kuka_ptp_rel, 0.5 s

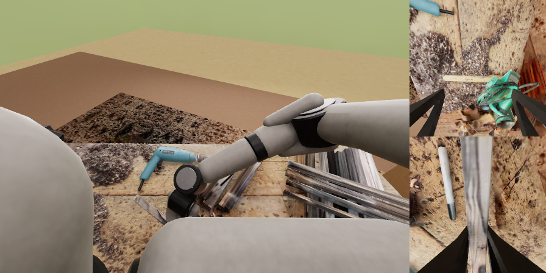R joints -62 -2 -103 -101 -56 -37 -61, 188 124 113, 0 0 -100, -85 53 0, 22. L joints -71 115 -73 -113 1 -14 -70, 280 469 348, 0 1 -100, -100 1 0, 89. Torso joints 680. Base. Camera 64 58 665, 71 0 -70, 1 -100 0

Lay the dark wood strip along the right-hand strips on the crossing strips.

R: PTP_REL {A1 -1.37, A2 5.31, A3 0.04, A4 -4.34, A5 -0.33, A6 1.52, A7 0.30}
R: GRIP(0.0)
L: GRIP(89.6)
